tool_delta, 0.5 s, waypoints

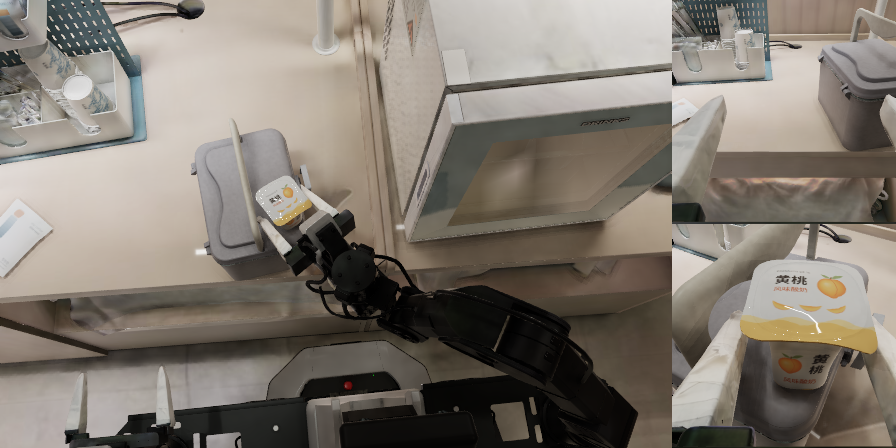R -78 830 310, -64 16 75, 76 -1 65, 67. L -283 785 49, -8 -2 100, 100 1 9, 98. Camera 1018, 0 95 32, 100 0 0

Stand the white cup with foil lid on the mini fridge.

R500502501500499499494 L501500500500500500500
